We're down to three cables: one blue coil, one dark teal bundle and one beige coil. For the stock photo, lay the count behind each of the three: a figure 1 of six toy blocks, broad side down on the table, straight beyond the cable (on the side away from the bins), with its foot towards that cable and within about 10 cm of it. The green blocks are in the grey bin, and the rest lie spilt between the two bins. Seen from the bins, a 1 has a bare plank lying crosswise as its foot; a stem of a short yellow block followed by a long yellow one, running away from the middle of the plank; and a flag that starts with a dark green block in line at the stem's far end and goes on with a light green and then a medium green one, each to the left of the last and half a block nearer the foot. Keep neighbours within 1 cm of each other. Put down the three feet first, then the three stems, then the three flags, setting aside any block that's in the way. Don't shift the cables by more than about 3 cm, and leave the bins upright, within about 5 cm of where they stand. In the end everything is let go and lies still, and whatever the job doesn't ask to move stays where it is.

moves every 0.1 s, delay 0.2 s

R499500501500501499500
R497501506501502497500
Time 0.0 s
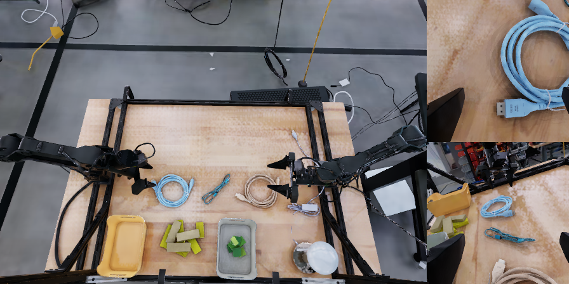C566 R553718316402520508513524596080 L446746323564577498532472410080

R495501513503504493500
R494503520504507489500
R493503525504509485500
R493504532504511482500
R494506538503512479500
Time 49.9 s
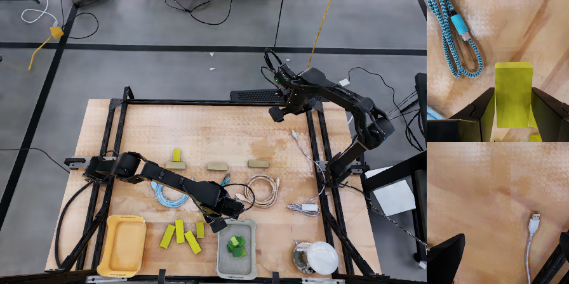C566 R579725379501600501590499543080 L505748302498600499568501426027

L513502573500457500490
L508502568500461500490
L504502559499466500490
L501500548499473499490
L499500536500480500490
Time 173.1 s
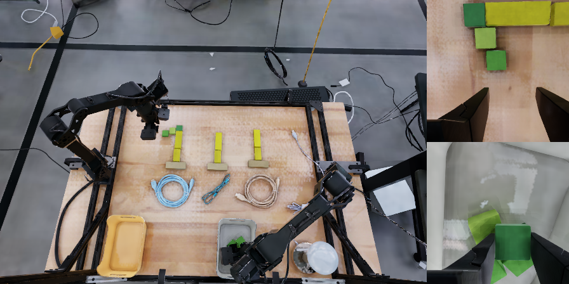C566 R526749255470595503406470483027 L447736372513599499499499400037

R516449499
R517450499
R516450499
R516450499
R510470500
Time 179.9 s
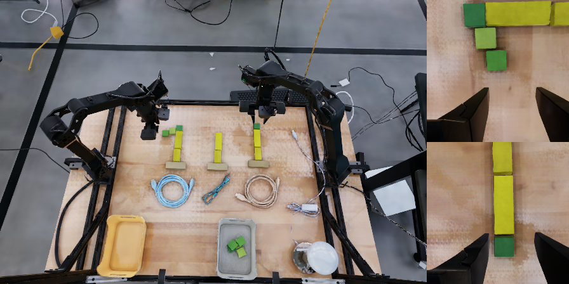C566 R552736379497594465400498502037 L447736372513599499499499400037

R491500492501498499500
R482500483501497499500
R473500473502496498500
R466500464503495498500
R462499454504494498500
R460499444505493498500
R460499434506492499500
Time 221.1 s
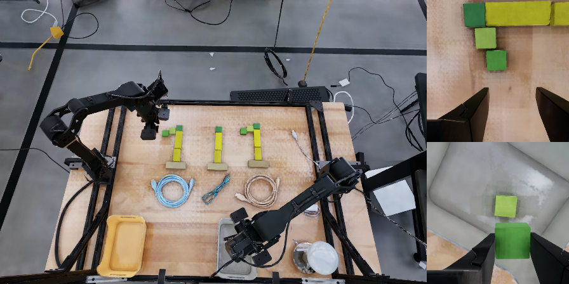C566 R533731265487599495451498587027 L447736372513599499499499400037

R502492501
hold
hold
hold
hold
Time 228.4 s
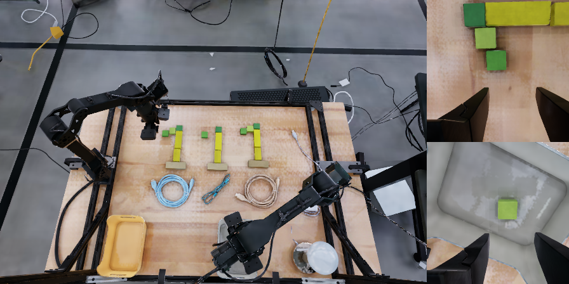C566 R528733262500600501459499591037 L447736372513599499499499400037

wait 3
R500506500
R501512499
R501516500
R501516500
R500516500
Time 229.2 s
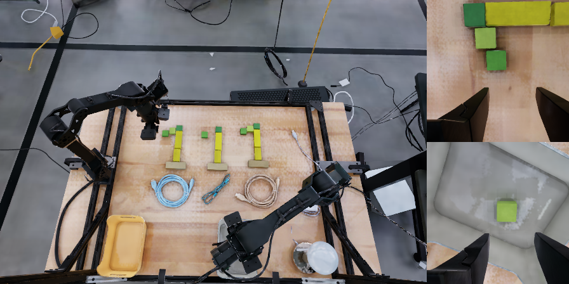C566 R528736262500600501459499591037 L447736372513599499499499400037

R500510500
R501509500
R501513500
R501515500
R500515500500501500500
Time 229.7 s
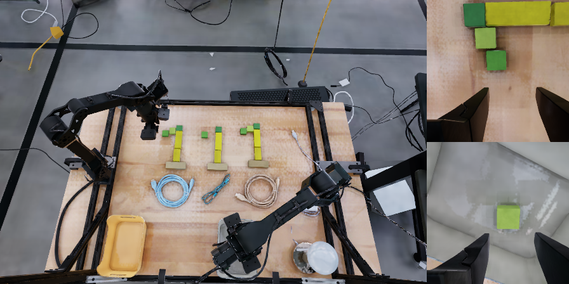C566 R528743262500600501459499591037 L447736372513599499499499400037

R501516501
R501510500
R500510501
R500513500
R500510500
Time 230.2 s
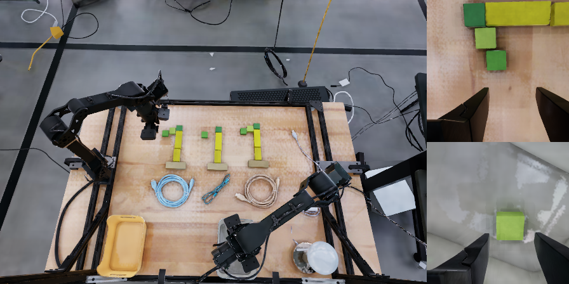C566 R528749262499600501459499591037 L447736372513599499499499400037

R500508500
R500509500
R500509500
R500508500
R500504500500500499477
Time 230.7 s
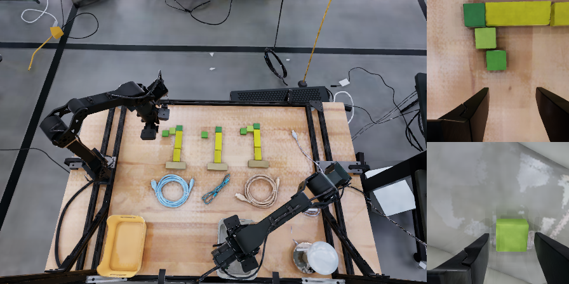C566 R528754262500600501459499591037 L447736372513599499499499400037

R501502500500500499477
R501500500500500500486
R500501500500500500488
R501501500500500500488
R500500500500500500488
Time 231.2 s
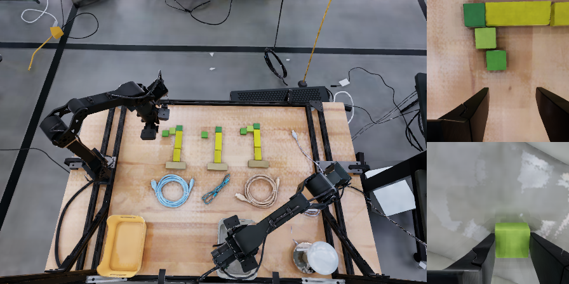C566 R528755262500600501459499591027 L447736372513599499499499400037

R501480501
R501460500
R501449500
R500449500
R501450501
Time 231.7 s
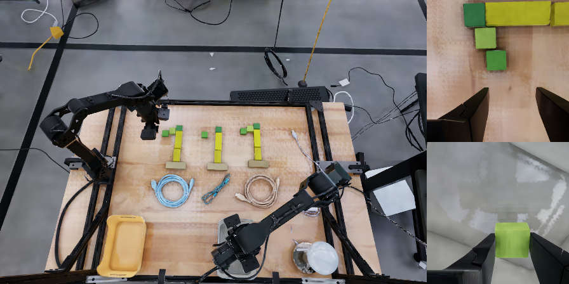C566 R528742262500600502460499591027 L447736372513599499499499400037

R502450500
R501470500
R500490500
hold
hold
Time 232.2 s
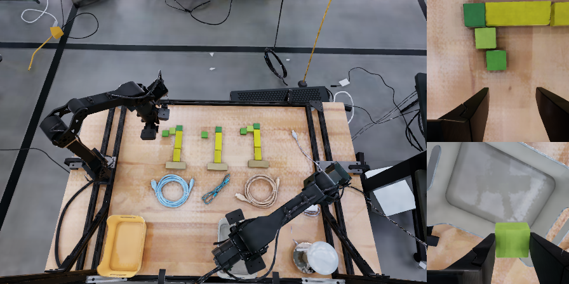C566 R529724262500600501460499591027 L447736372513599499499499400037

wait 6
R497501504
R487504515499502501490
R472509534499505501490
R461513553499507501490
R455515569499509502490
R455518584498510502490
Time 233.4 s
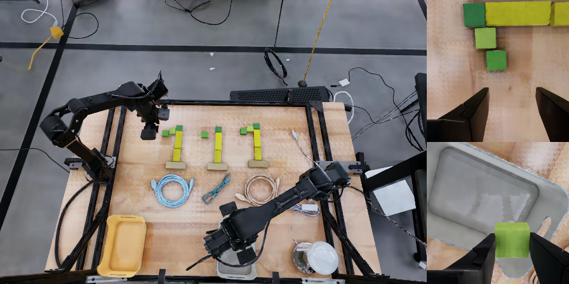C566 R519728274499600500465499594027 L447736372513599499499499400037

R459521597499511503490
R466522608500511503490
R476523613500511503490
R488521612500511503490
R498520608501511503490
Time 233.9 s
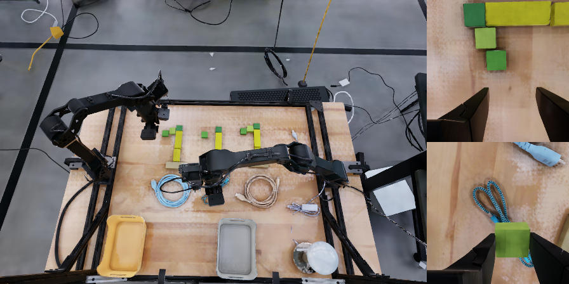C566 R501739329494600499485500599026 L447736372513599499499499400037

R507518595501509503490
R512516579501507502490
R513512559501505501490
R508507534500503501490
R503503513
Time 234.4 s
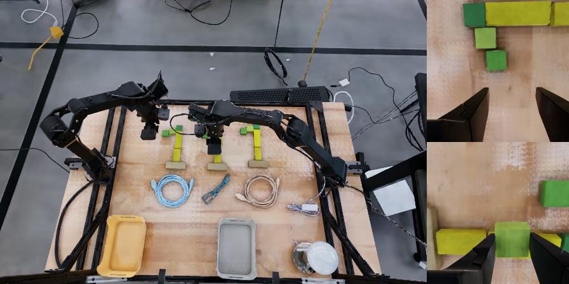C566 R506747369490600502499498600026 L447736372513599499499499400037

R500501502
hold
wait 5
R498501506
R495502510501501501490
R494502514
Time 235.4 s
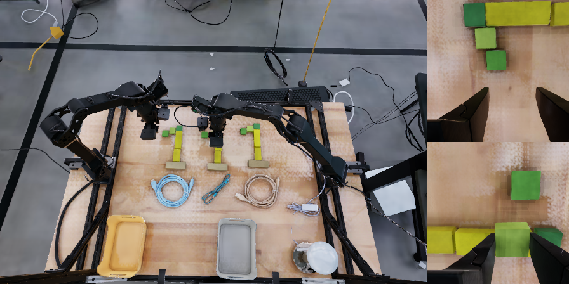C566 R506747371490599501499499600026 L447736372513599499499499400037

R494501515501501502490
R494501513501500503490
R495501511
R497506507
R499512501499500499490
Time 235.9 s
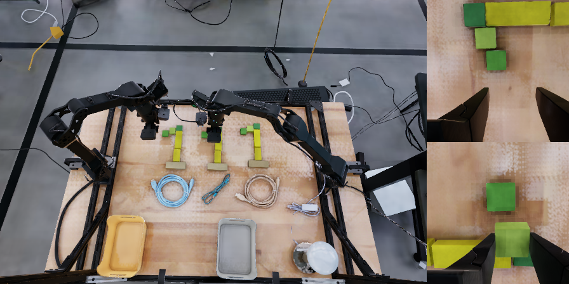C566 R503749378486599503501497600026 L447736372513599499499499400037

R501516499
R501510500
R501507499500500498490
R500504499
R500504499
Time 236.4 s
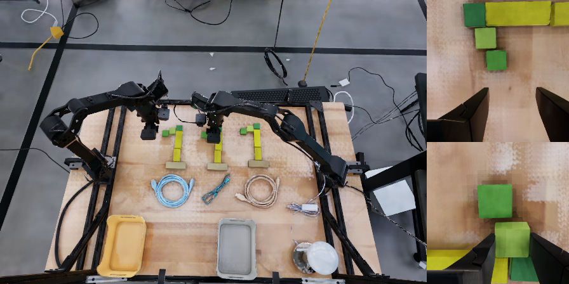C566 R503754378488599502500498600026 L447736372513599499499499400037

R500503500
R500501500500500500514
R501501500499500500511
R500501500500500500508
hold
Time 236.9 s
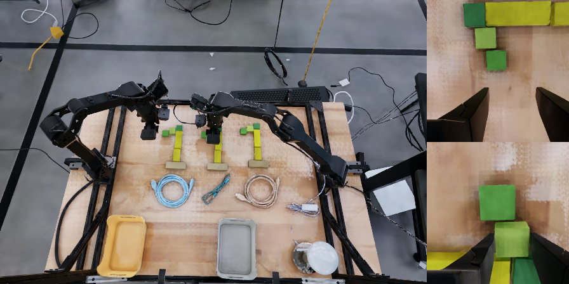C566 R503755378489599502500498600036 L447736372513599499499499400037

hold
hold
R500480501501500502500
R500459500502500504500
R511448495501500502524
R522449489499500498524
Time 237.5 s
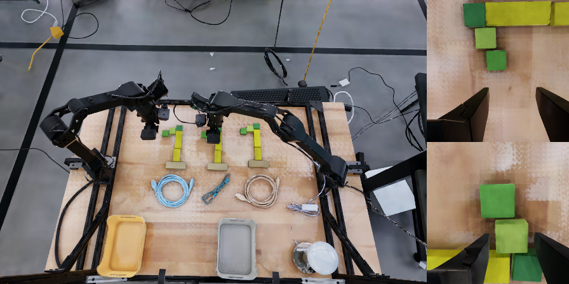C566 R504745377486599503500497600041 L447736372513599499499499400037

R518472491498500497515
R506491497
hold
hold
hold
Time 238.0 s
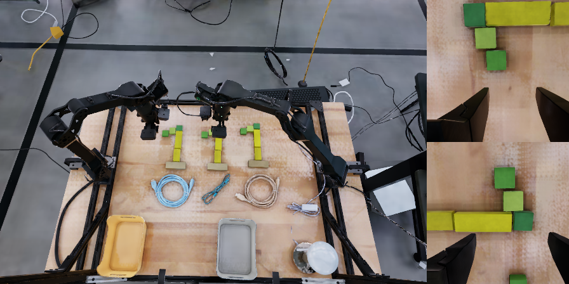C566 R509735375488599502500498600060 L447736372513599499499499400037

hold
hold
hold
hold
hold
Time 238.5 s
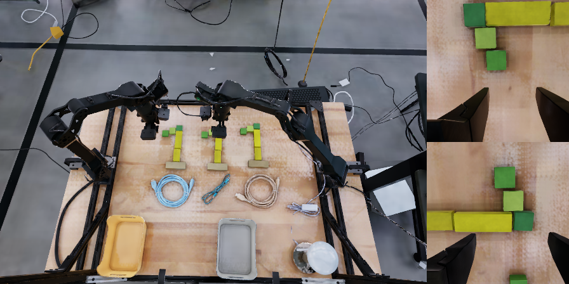C566 R509735375488599502500498600060 L447736372513599499499499400037

hold
hold
hold
hold
hold
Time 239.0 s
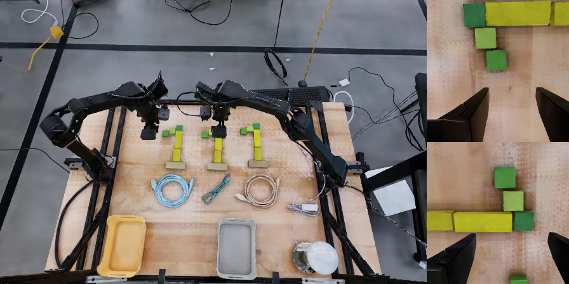C566 R509735375488599502500498600060 L447736372513599499499499400037

hold
hold
hold
hold
hold
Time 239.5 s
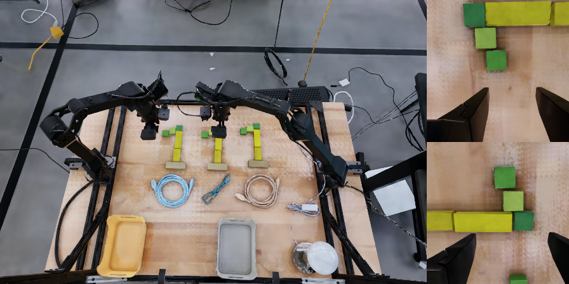C566 R509735375488599502500498600060 L447736372513599499499499400037

done
